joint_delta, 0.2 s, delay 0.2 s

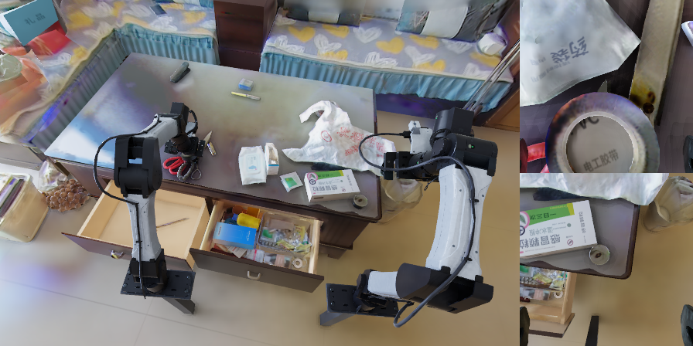R joints -12 76 98 -85 -5 -12, 269 -351 629, 47 0 -88, 3 -100 2, 98. L joints 1 125 96 -45 0 4, 483 318 359, 28 0 -96, -4 -100 -1, 98. Camera -177 10 1217, 57 2 -82, 7 -100 3

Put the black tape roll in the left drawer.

L506503481525515516501
